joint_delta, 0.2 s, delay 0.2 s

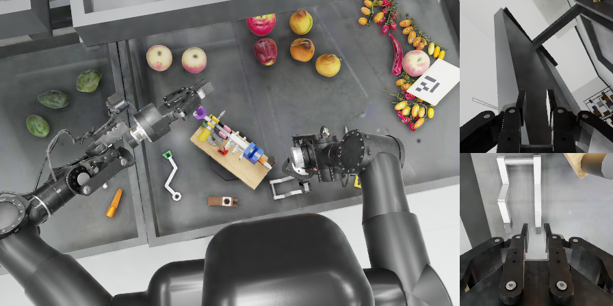R joints 74 1 -54 61 69 -21 -18, 303 -197 84, 1 -10 -100, 100 10 0, 22. L joints -59 38 -4 -83 52 7 -32, 455 53 445, 52 -85 1, 54 32 -78, 27. Camera 95 30 1314, 23 -2 -97, -9 -100 0

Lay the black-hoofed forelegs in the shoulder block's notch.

R447504532436438495470499 L500500500500500500500499
